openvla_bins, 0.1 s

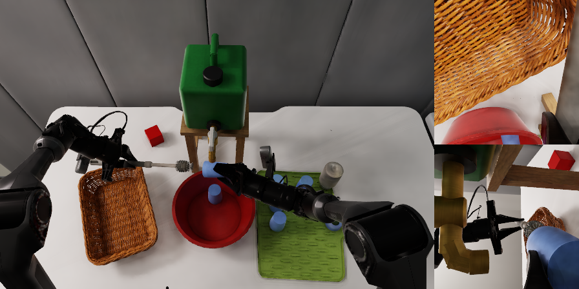R 10 70 791, -85 -30 44, 22 55 80, 38. L -239 53 872, 45 39 80, 13 -92 37, 14. Camera 896, -2 -54 -84

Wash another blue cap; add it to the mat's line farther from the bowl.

128 128 128 128 128 128 0 128 128 128 128 128 128 0
